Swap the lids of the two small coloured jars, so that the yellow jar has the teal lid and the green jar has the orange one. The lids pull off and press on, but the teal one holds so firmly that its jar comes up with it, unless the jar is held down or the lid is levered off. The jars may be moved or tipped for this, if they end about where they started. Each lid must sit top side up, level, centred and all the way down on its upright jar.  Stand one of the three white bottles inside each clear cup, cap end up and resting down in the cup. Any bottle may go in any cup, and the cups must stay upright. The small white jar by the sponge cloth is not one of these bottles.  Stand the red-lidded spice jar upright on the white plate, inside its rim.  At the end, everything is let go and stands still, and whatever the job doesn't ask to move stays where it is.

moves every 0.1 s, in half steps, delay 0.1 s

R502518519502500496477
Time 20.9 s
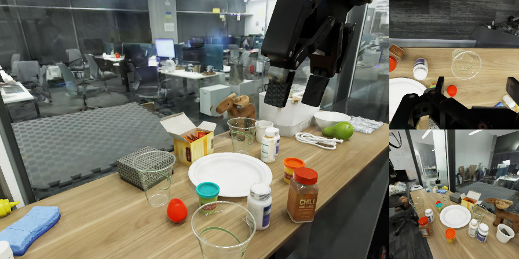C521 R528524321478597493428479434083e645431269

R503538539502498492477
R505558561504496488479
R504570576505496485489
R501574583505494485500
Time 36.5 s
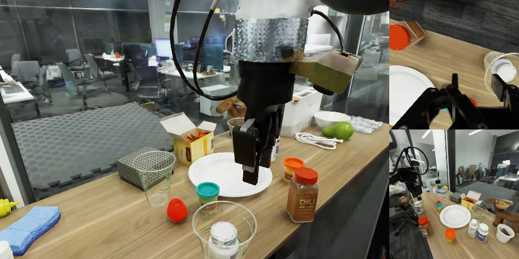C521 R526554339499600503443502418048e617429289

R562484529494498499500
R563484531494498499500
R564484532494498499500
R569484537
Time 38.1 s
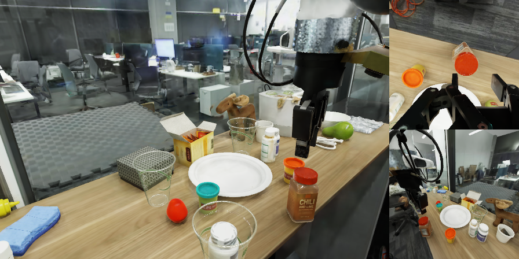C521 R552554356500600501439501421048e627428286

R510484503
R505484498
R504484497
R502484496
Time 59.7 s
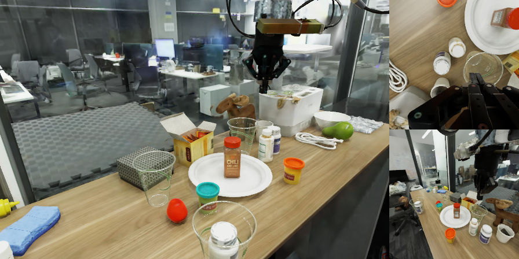C521 R549542422496600502401496490000e605441319

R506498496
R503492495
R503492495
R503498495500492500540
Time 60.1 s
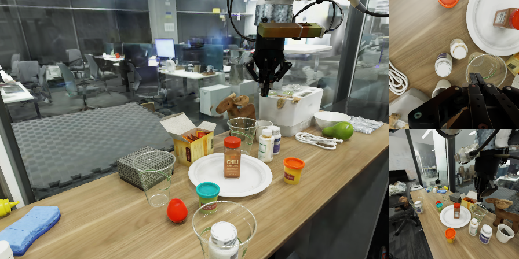C521 R549543422497600501401497490000e605441320

R504502493500482500540
R507510490501468498540
R508520488501460498538
R512528486499454497529
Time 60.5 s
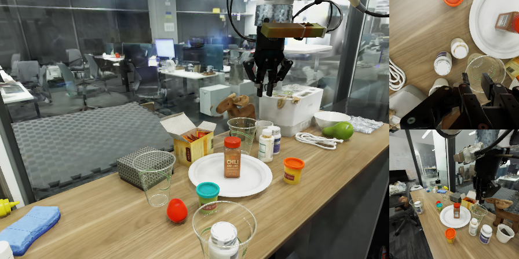C521 R549544422497600501402497480025e605441320

R512532486500450496520
R513534487500448496510
R513534487502448496500
R513536487502448496500
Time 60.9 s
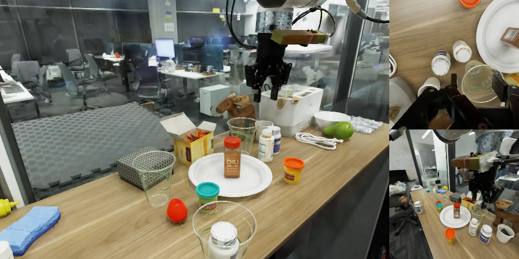C521 R550548421497600500410497457050e605442321

R516538486503446495500
R516550486503446495500
R518560487504446493500
R516566490503462495500
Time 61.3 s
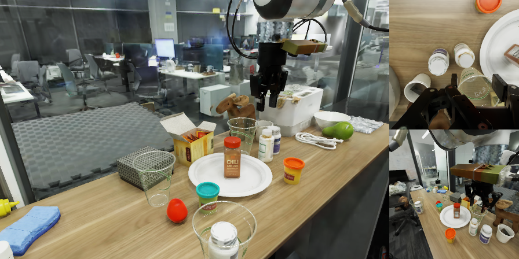C521 R551553420497600499423497437050e605443322

R513564491503478495500
R510554494503490495500
R509544496502494496500
R507534495
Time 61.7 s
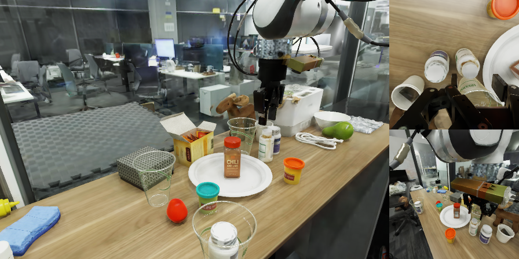C521 R552564419498600499433498426050e604445325

R508526497
R507520495
R507518495
R507518495
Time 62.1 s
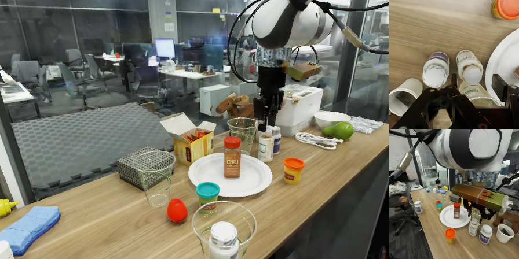C521 R552568419499600499434498425050e603447327

R505520494
R505514494
R505510494
R505504494
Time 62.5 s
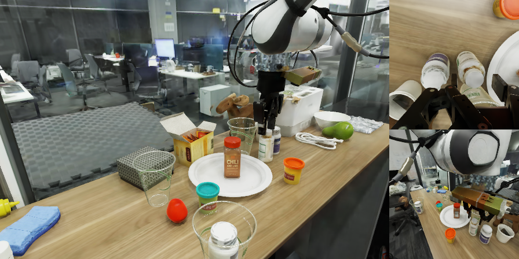C521 R552570419499600499434498425050e602447328

R507500495
R507498495
R507498495
R505498494
R505498494
R505498494
R505498494
R505498494
R505498494
R505496494
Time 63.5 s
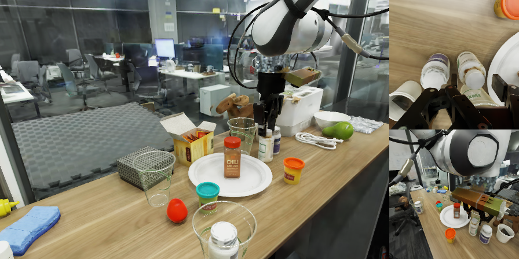C521 R552571419499600499434499425050e602448328

R504496496
R503494495
R502494496
R502494496
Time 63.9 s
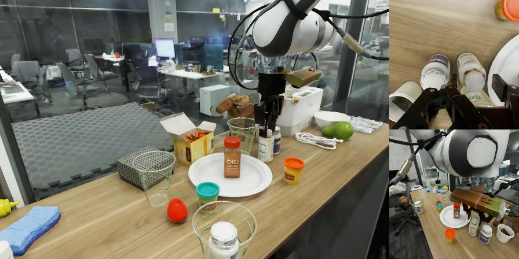C521 R553571419500600499435499424050e602447328

R502494496
R502494496
R502494496
R501494498
R501494498
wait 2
